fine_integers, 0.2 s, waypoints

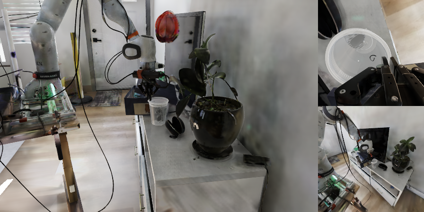R 496 -221 149, 1 0 -100, -77 64 -1, 10. Camera -1 -1367 567, 41 84 -35, 90 -44 0
49553,-22130,14868,-13318,28361,-53,951

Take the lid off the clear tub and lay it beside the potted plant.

48712,-24163,18502,-13348,28391,1,32
